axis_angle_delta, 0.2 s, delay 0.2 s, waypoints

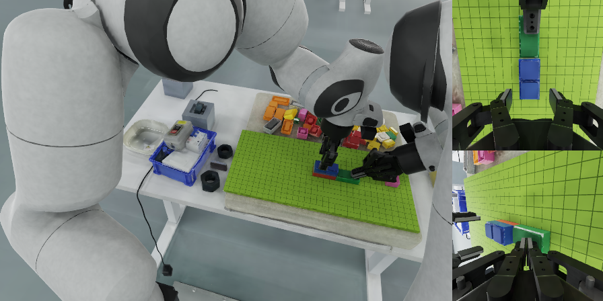R 462 -222 44, -1 73 -69, 1 -69 -73, 1. L 462 -120 77, 0 0 -100, -100 -2 0, 50. Camera -115 2 679, 65 18 -74, 26 -96 0

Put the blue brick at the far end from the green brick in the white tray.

right position: 0.1 -0.1 -1.1; rotation: -0.97 0.18 -0.14 1.6; gripper: 0.0
left position: 0.0 0.1 -2.7; rotation: 0.55 0.10 -0.83 0.4
